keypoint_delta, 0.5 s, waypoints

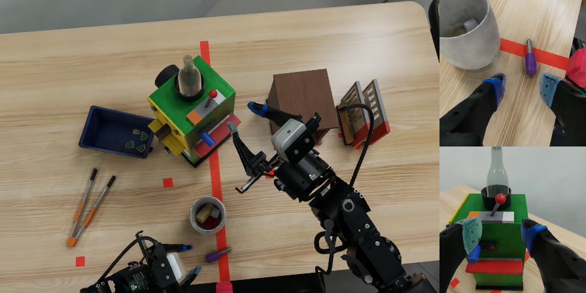R 34 555 202, -68 7 73, 73 -1 69, 38. L -51 770 -11, 74 57 36, 43 1 -90, 34. Camera 813, 0 96 26, 100 0 0

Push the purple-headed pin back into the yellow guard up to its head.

R500500500500501501501501500 L508510491497502501502502494
